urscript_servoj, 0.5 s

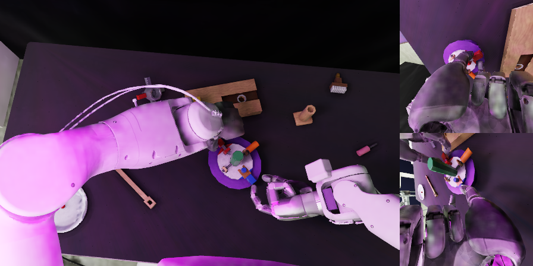R joints 90 -59 -29 104 135 -49 -18, 352 -85 105, 56 65 -51, 73 -68 -7, 24, tips -46 -78 198, -42 -110 198, -24 -78 97, -4 -79 90, 16 -86 80. L joints 108 -18 -44 83 -87 7 4, 452 19 83, -9 14 -99, 71 -68 -16, 25, tips -43 83 194, -42 115 194, -24 82 99, -5 83 92, 16 87 82. Camera 238 50 953, 26 3 -97, 11 -99 0
servoj([1.5777, -1.0286, -0.5098, 1.8148, 2.3498, -0.8521, -0.3060]) # right
rq_move(190) # right
set_thumb([-0.046, -0.078, 0.198]) # right
set_index([-0.042, -0.110, 0.198]) # right
set_middle([-0.024, -0.078, 0.097]) # right
set_ring([-0.004, -0.079, 0.090]) # right
set_little([0.016, -0.086, 0.080]) # right
servoj([1.8821, -0.3182, -0.7611, 1.4550, -1.5110, 0.1171, 0.0630]) # left
rq_move(191) # left
set_thumb([-0.043, 0.083, 0.194]) # left
set_index([-0.042, 0.115, 0.194]) # left
set_middle([-0.024, 0.082, 0.099]) # left
set_ring([-0.005, 0.083, 0.092]) # left
set_little([0.016, 0.087, 0.082]) # left

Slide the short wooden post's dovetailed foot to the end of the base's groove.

rq_move(182) # right
set_index([-0.042, -0.110, 0.197]) # right
servoj([1.9475, -0.3398, -0.7416, 1.4970, -1.4851, 0.1618, 0.0762]) # left
rq_move(185) # left
